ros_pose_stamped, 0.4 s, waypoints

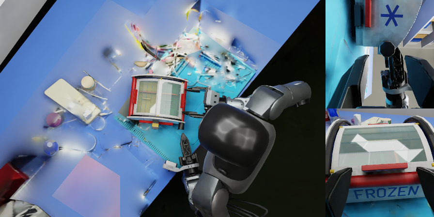R 188 -83 76, 89 42 -16, 42 -91 -4, 72. L 132 24 57, 71 -70 1, 0 2 100, 41. Camera 130 154 1206, 10 -15 -98, -84 -55 0
right_pose: {position: {x: 0.1879, y: -0.0828, z: 0.0757}, orientation: {x: -0.745, y: -0.149, z: -0.631, w: 0.156}}
right_gripper: {position: 0.0721}
left_pose: {position: {x: 0.1315, y: 0.0240, z: 0.0569}, orientation: {x: 0.647, y: 0.273, z: 0.271, w: 0.658}}
left_gripper: {position: 0.0409}

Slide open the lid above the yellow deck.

right_pose: {position: {x: 0.1652, y: -0.0931, z: 0.0796}, orientation: {x: -0.746, y: -0.151, z: -0.630, w: 0.156}}
right_gripper: {position: 0.0724}
left_pose: {position: {x: 0.1315, y: 0.0240, z: 0.0569}, orientation: {x: 0.648, y: 0.273, z: 0.271, w: 0.658}}
left_gripper: {position: 0.0424}
